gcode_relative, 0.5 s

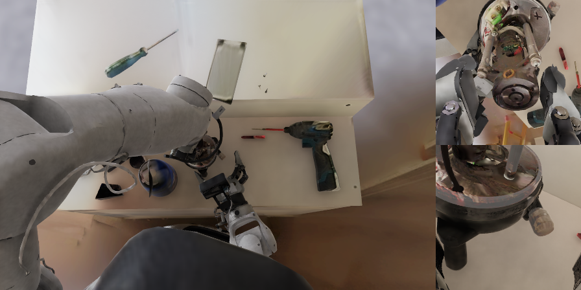R 366 55 48, 76 64 -13, 65 -73 21, 120. L 362 108 178, 1 -1 -100, 99 -14 1, 54. Camera 194 -4 984, 22 7 -97, 29 -96 0

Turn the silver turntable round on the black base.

T2 G91 G1 X-0.3 Y0.6 Z29.7 A0.2 B0.1 C0.1 S86.4
